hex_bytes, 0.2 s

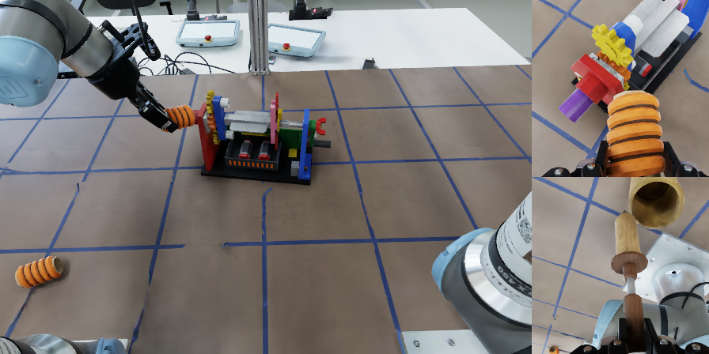R 527 302 244, -56 81 -17, 42 10 -90, 17. L -216 404 508, 38 90 21, 52 -2 -85, 47. Camera 612, -2 76 65, 100 2 0

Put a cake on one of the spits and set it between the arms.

77C5FC98C85181054AFF39128D68966818B3ACBE90
